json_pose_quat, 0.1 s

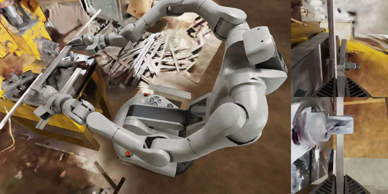R 868 -166 66, 97 18 -19, 19 0 98, 12. L 866 168 63, 95 -27 -18, 19 0 98, 13. Camera 236 479 656, 14 -55 -82, -97 -24 0
{"right": {"position": [0.868, -0.166, 0.066], "rotation": [0.399, 0.504, 0.584, 0.496], "gripper": 0.012}, "left": {"position": [0.866, 0.168, 0.063], "rotation": [0.521, 0.600, 0.480, 0.372], "gripper": 0.013}}

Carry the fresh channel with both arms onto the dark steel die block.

{"right": {"position": [0.872, -0.166, 0.059], "rotation": [0.400, 0.503, 0.585, 0.495], "gripper": 0.000}, "left": {"position": [0.870, 0.170, 0.057], "rotation": [0.520, 0.599, 0.479, 0.375], "gripper": 0.000}}
